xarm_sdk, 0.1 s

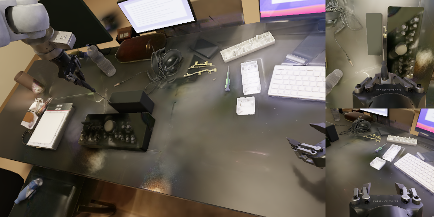R 398 -256 158, 61 48 -64, 62 -79 0, 61. L 504 425 284, 6 29 -95, -100 -3 -7, 19. Camera 146 -206 710, 44 48 -76, 23 -88 -41
right.set_servo_cartesian([397.6, -255.5, 157.7, -179.9, -50.4, 38.1])
right.set_gripper_position(507)
left.set_servo_cartesian([504.5, 425.1, 283.5, -175.9, 16.8, -87.2])
left.set_gripper_position(161)

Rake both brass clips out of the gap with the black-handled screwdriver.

right.set_servo_cartesian([397.3, -255.4, 157.6, -179.9, -50.4, 38.1])
right.set_gripper_position(512)
left.set_servo_cartesian([502.9, 420.4, 254.4, -176.3, 16.6, -87.3])
left.set_gripper_position(0)
